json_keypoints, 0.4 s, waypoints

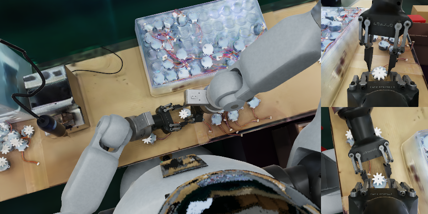R 244 -89 36, 6 30 -95, 98 -21 0, 41. L 244 -98 15, 9 -81 -57, -99 -11 -1, 50. Camera 97 34 1014, 19 -5 -98, -25 -97 0
{"right": {"points": [236.9, -124.5, 150.6, 214.5, -82.1, 36.5, 274.1, -95.0, 36.3]}, "left": {"points": [232.7, -0.3, 83.2, 209.0, -101.9, 14.3, 278.8, -94.2, 14.8]}}

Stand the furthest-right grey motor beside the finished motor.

{"right": {"points": [238.8, -158.6, 184.3, 211.8, -118.8, 70.2, 272.4, -124.3, 70.1]}, "left": {"points": [232.5, 1.4, 90.9, 216.8, -99.4, 22.0, 272.0, -92.9, 22.2]}}
